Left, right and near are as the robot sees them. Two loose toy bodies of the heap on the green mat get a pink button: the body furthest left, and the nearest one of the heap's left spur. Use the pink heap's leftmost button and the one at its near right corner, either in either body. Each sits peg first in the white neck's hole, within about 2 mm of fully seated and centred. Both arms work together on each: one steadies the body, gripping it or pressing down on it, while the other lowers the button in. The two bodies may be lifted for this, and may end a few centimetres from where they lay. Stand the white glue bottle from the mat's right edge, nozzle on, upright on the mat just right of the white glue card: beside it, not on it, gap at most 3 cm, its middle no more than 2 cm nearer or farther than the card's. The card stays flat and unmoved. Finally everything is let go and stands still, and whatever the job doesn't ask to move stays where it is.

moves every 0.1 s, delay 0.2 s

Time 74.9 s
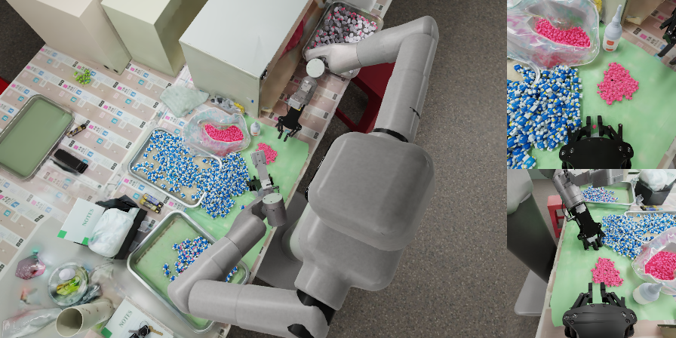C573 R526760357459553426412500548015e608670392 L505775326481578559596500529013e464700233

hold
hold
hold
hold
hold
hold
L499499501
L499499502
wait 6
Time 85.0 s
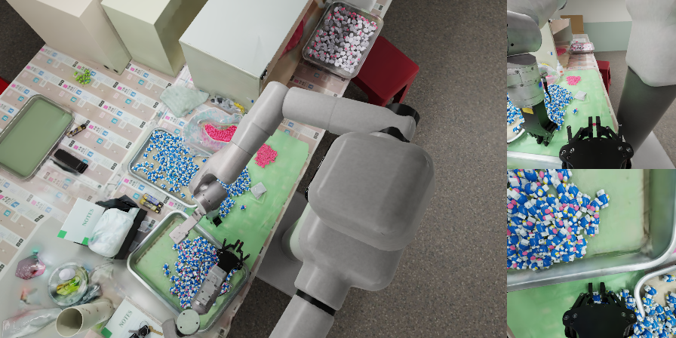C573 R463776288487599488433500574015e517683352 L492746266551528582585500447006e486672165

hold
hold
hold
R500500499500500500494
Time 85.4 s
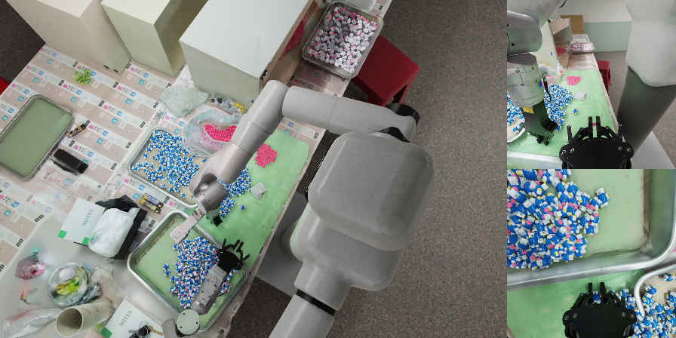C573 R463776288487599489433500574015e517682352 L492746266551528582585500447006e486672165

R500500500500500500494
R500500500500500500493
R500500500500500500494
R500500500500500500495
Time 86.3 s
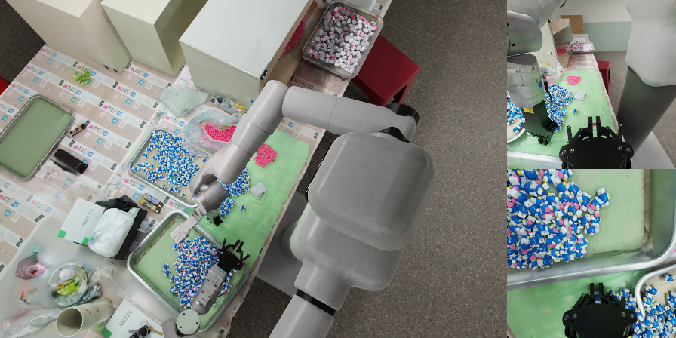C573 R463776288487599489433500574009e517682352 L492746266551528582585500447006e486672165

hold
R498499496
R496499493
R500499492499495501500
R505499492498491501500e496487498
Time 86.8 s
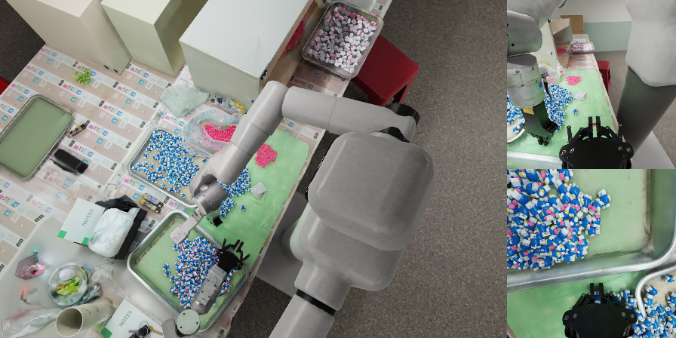C573 R462776287487599489433500574009e516681351 L492746266551528582585500447006e486672165

R510500493499490501500e497485500
R509500495500490502500
R511500493499490501500
R509500495500492501500
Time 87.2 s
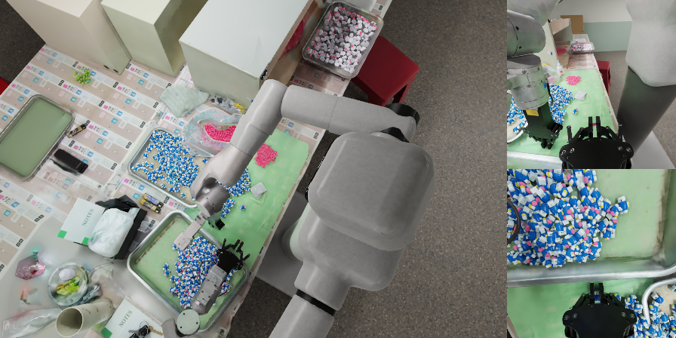C573 R466776283488598484423501564009e515678351 L492746266551528582585500447006e486672165

R504500499500496501517
R501500501500499501517
R500500502500500500513
R500501503
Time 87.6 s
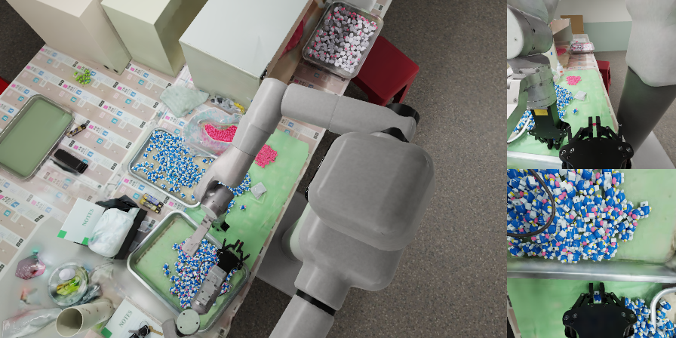C573 R468776281488598482419500558021e515676351 L492746266551528582585500447006e486672165

R499501503
R499502504
R499502503
R499501503
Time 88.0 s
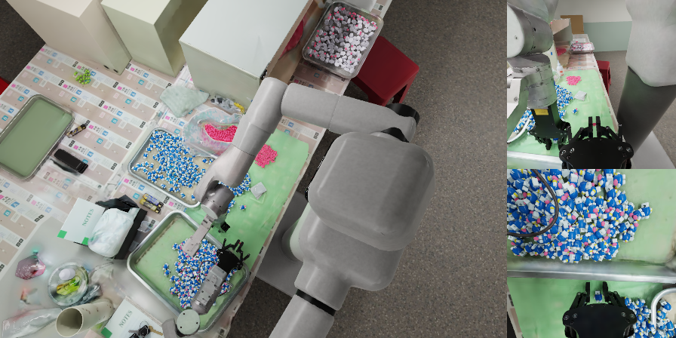C573 R468776281488598482419501558024e515676351 L492746266551528582585500447006e486672165

R499501503
R499501503
R499501503
R499501503
R499501503
R499501503
R500501503
R500501502
R500501501
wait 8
R503501504500496500500
R505500506500491501500
R506500508500491501500
R506500508499493500500
R506500508500497500500
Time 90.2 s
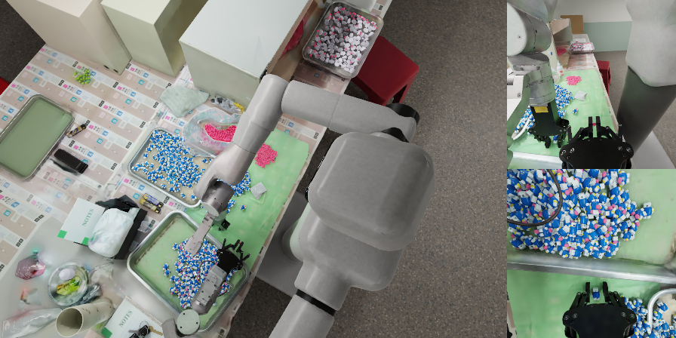C573 R469776283488597481414499551025e516674353 L492746266551528582585500447006e486672165

R507501509
R506501504
R504501501e503505504
R503501500e502505503
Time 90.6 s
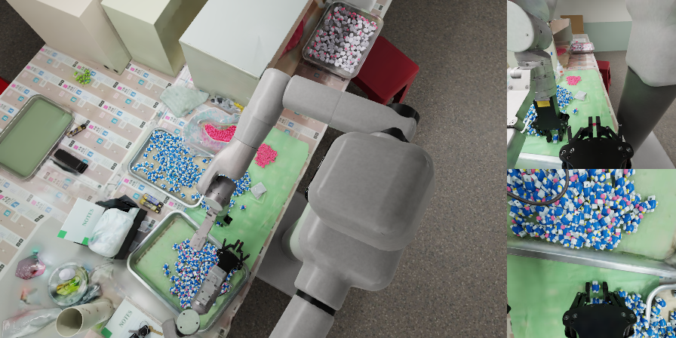C573 R470776286488597480413499549025e516672355 L492746266551528582585500447006e486672165

R503501499
R503501499
R503501499
R503501498
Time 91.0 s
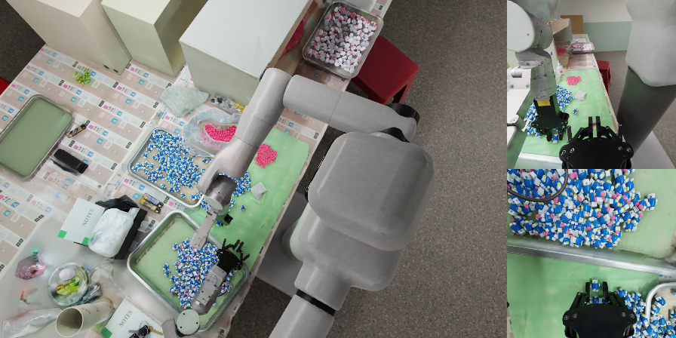C573 R470776286488597481413499549025e517673356 L492746266551528582585500447006e486672165

R503501498
R503501498
R503501499
R503501499
R503501498
R503501498
R503501499499499499494
R503501499499499499494
R502500499500500499488
R502500498500500499489
R501500497500500500490
R501500497499500500494
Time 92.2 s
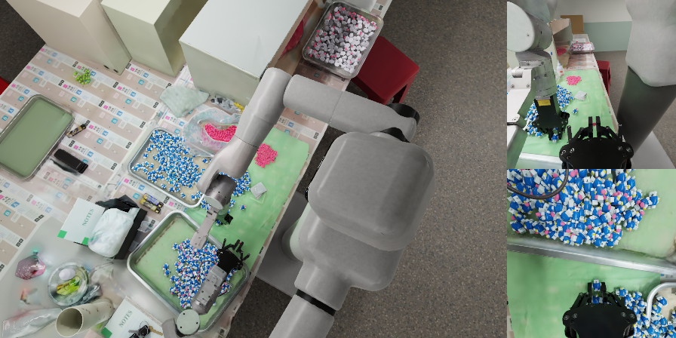C573 R470776286489597481412500548017e517673356 L492746266551528582585500447006e486672165

R501499497499499500494
R501499498499499500494
R501500498499499500504
R501500498
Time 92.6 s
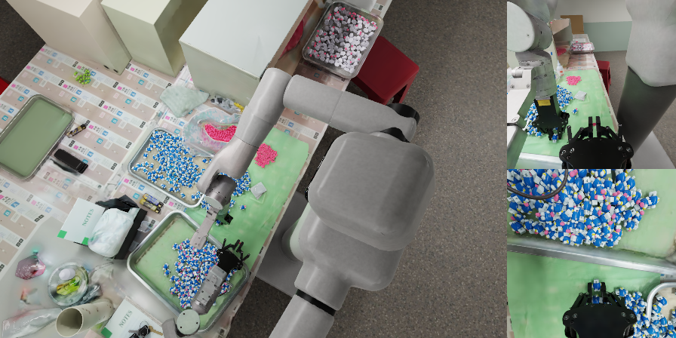C573 R470776286489597480412500548017e517673356 L492746266551528582585500447006e486672165

hold
hold
R502489500
R502479500
R500473502495500503500
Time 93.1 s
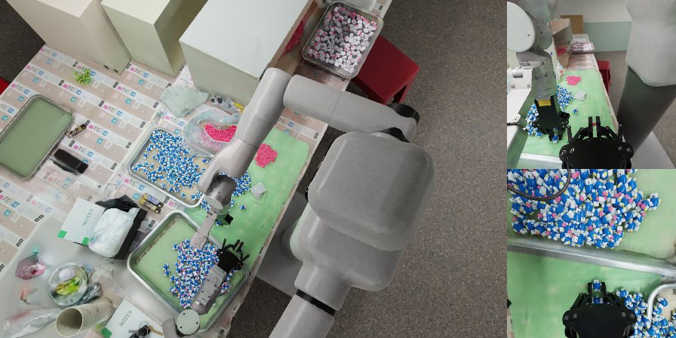C573 R472776286490597480412501548017e518672357 L492746266551528582585500447006e486672165

R501474503490500505500
R506476507482500507500 L494498509
R509475507475499509500 L488495518499498500500
R513476512474500508500 L482491529499497501500
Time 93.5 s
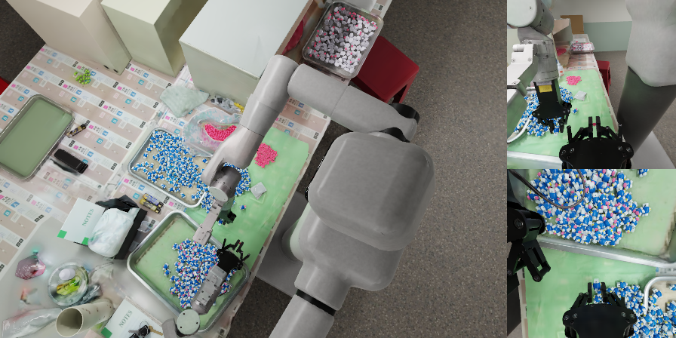C573 R474766285484592465411502546017e524670367 L491746267550528582585500448006e485672166

R515478513475500507500 L479488535499497501500
R513482512478500507500 L483490534499498502500
R511486511481501506500 L487493529499498502500
R508491508487501504500 L496496524
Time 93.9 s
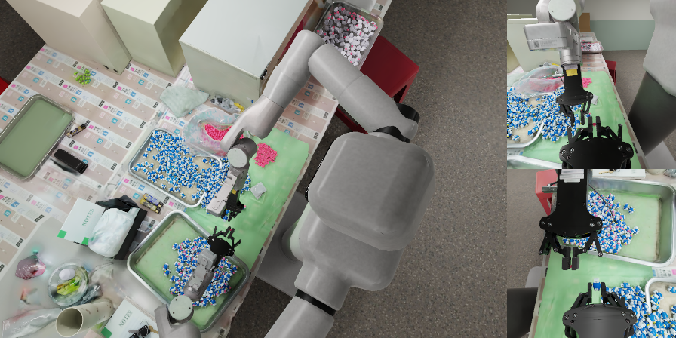C573 R479756287476571434409507541017e540671383 L483743280546530584588500452006e480672170

R505494506492501502500 L503499521
R501496503496500501500 L508501517
R499499502 L510502515
R497499502 L507502508
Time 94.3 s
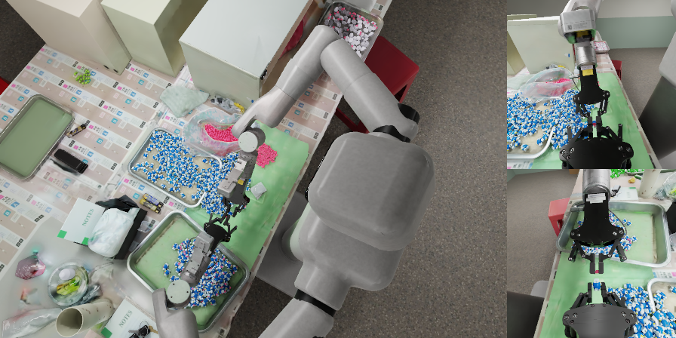C573 R482753289474560425409510540017e548674388 L482742289544531584589500454006e476673175

R497499502 L504501503
R497499502 L502501501
R497499502 L502501500e502504498
R497499501 Le502504498
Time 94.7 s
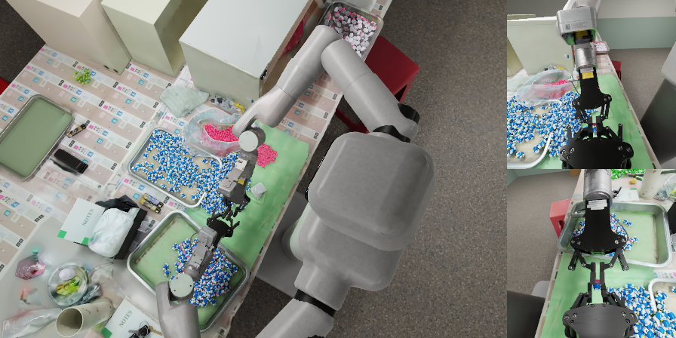C573 R482753289474560425409510540017e548674388 L483743290544531584588500453006e475673176

R498499501
hold
hold
hold
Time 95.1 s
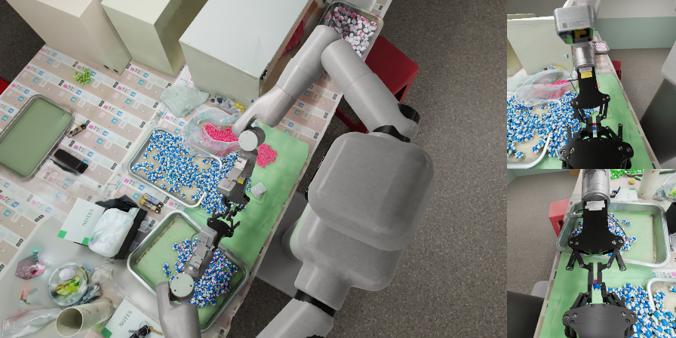C573 R482753290473560425409510540017e549674388 L483743290545531584588500453006e475674176

hold
hold
L500504500
L500509501
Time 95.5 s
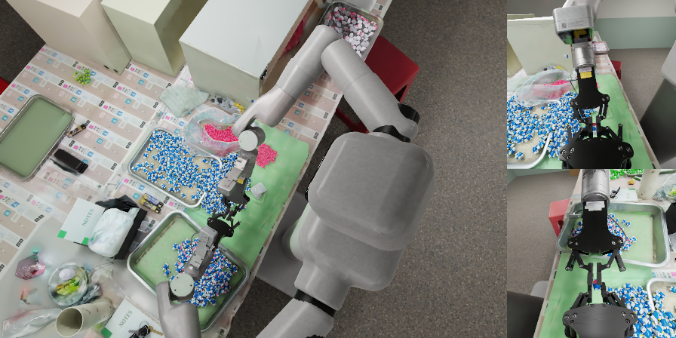C573 R482753290473560425409510540017e549674388 L484743290545531584588500453006e475674176

L499508500
L500506498
L500504499
L500502499
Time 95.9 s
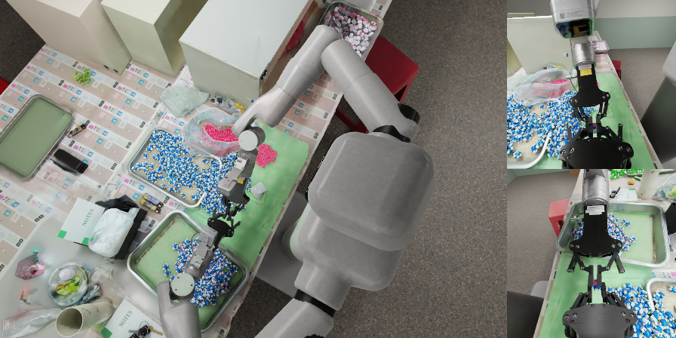C573 R482753290473560425409510540017e549674388 L484745290545531584588500453006e474675177

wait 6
L500501500
L499501500
hold
hold
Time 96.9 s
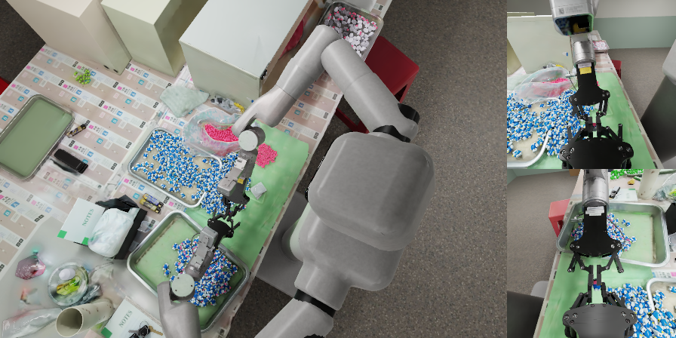C573 R482753290473560425409510540017e549674388 L483746290545531584588500453006e474675177

L500501500
hold
L500502499
hold
L499502499
hold
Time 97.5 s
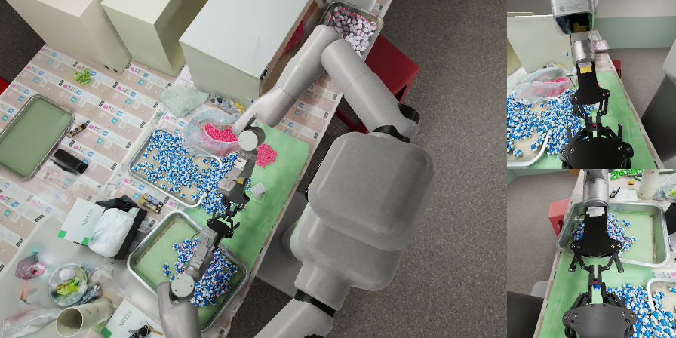C573 R482753290473560425409510540017e549674388 L483746290545531584588500453006e474675177

L499502499
hold
hold
hold
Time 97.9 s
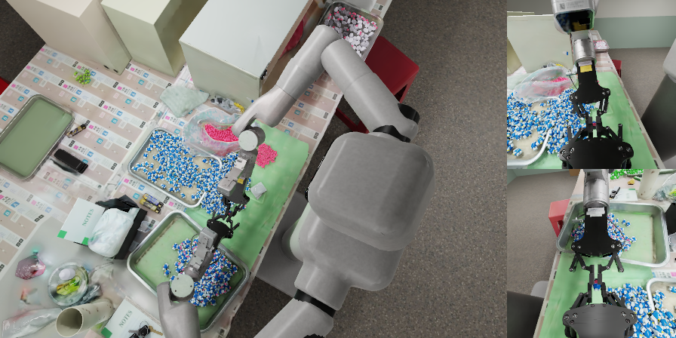C573 R482753290473560425409510540017e549674388 L483746289545531584588500453006e474675177

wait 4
L500501500500500500514
L500501500500500500510
L500501500500500500506
hold
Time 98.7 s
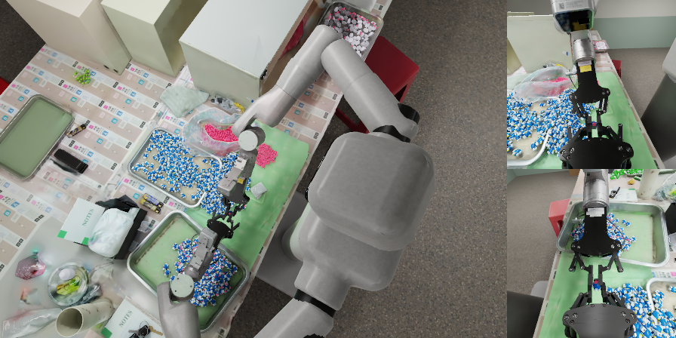C573 R482753290473560425409510540017e549674388 L483747289545531584588500453016e474675177

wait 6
L499494499
L499489498
L494485488
L490485478
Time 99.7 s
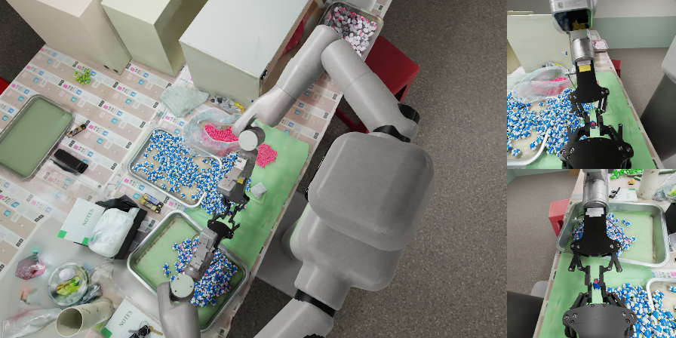C573 R482753290473560425409510540017e548674388 L483745288546531584588500452016e476674175

R498503499505501499500 L500496468501500500500
R496506498509501497500 L514504463502502500500
R493509494515500495500 L522510464501503498500
R489513493521500493500 L521511468501503498500
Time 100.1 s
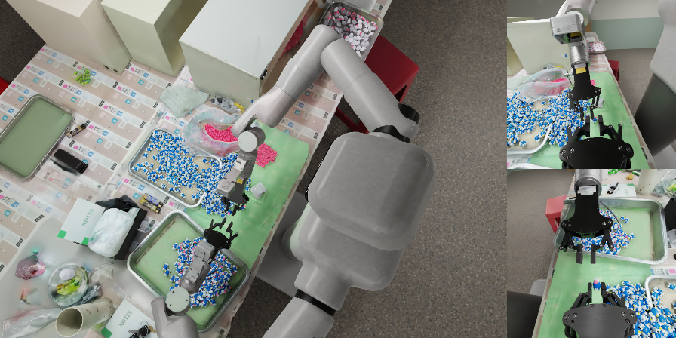C573 R481755290473566429410509542017e545673386 L484743277547529583587501450016e481673170

R486514491524499492500 L516509476
R485514491525499492500 L510507482500501499500
R485515490525499492500 L505503491
R485515489525499492500 L501502496
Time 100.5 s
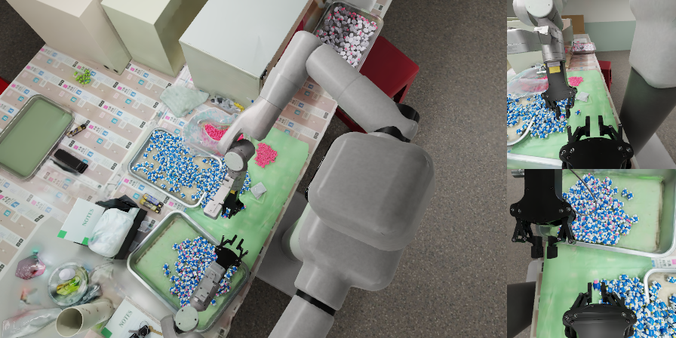C573 R477761289483588456412507547017e531669375 L491746267551527582585501447016e486672166

R487514490522500493500
R489512491519500495500
R493516494511499497500
R496520495504499499500
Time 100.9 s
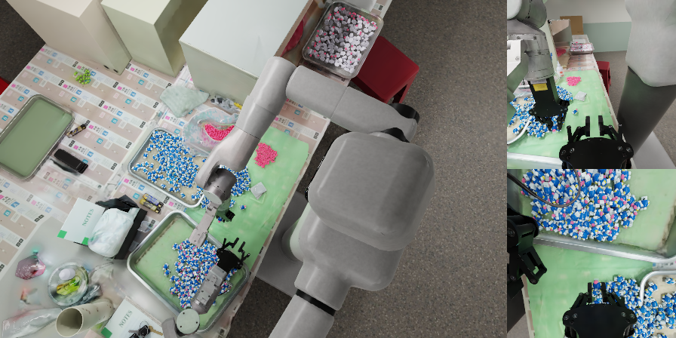C573 R472767287494599486413501549017e517668357 L492746267551527582585501447016e486672166

R499519499
R501515499
R501510500
R501508500
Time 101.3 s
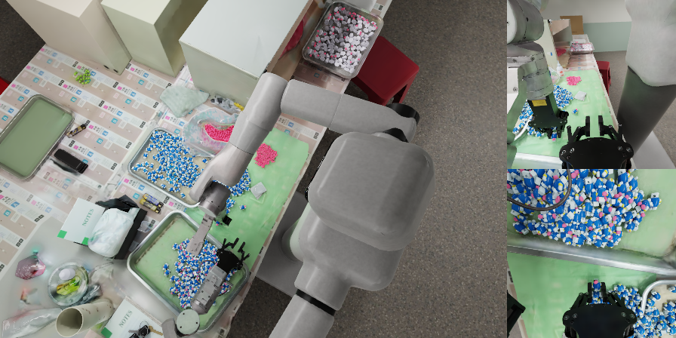C573 R471774286495599490412500548017e514670349 L492746266551527582585501447016e486672165

R500506500
R501505500
R501503500
hold
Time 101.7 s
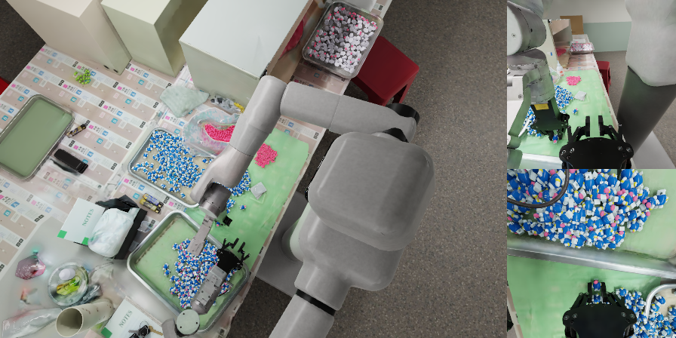C573 R471776286495599490412500548017e514672349 L492747266551527582585500447016e486672165

hold
hold
R500501501500500500514
R500501501500500500509
R500500501500500500505
